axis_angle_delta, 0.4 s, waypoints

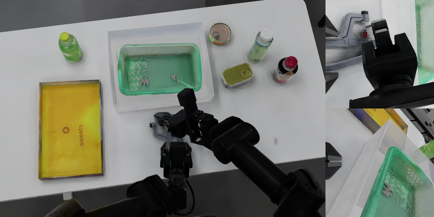R 490 12 34, 39 72 -57, 61 -67 -42, 3. L 392 -37 21, 76 -7 -64, -9 -100 1, 56. Camera 144 24 1368, 27 -2 -96, -7 -100 0

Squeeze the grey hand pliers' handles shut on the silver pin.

right position: -0.2 0.0 0.2; rotation: -0.95 0.30 0.04 0.6; gripper: 0.0
left rotation: 0.10 -0.36 -0.93 0.5; gripper: 4.8
